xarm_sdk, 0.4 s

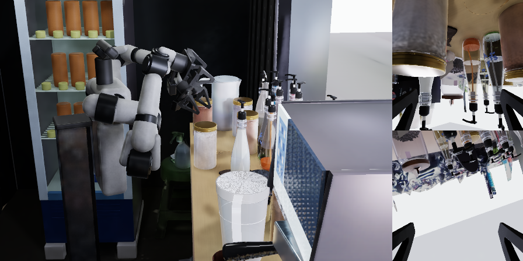R 279 -244 419, 93 3 -38, 9 95 30, 89. L 369 11 211, 45 -58 -67, 79 61 0, 89. Camera -304 -1635 767, 34 87 -34, 93 -36 0
right.set_servo_cartesian([279.2, -243.8, 419.4, 141.9, 61.2, 140.0])
right.set_gripper_position(843)
left.set_servo_cartesian([369.0, 11.1, 211.0, 179.8, 47.6, 127.8])
left.set_gripper_position(837)

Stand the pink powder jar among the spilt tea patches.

left.set_servo_cartesian([416.5, 18.0, 207.8, 180.6, 44.2, 140.3])
left.set_gripper_position(850)
